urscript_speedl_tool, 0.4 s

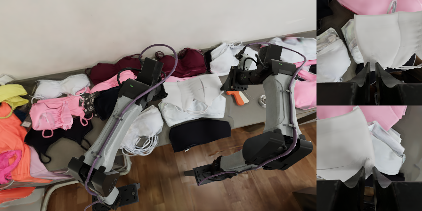R 306 578 364, -36 81 47, 93 35 11, 12. L 20 564 323, 29 77 56, 91 -41 9, 9. Camera 802, 0 90 43, 100 0 0

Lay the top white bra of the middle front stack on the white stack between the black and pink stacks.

speedl(in_tool([0.019, 0.100, 0.047, -0.03, 0.00, 0.04]), a=5) # right
rq_move(255) # right
speedl(in_tool([-0.007, 0.051, 0.098, -0.02, -0.05, 0.03]), a=5) # left
rq_move(255) # left
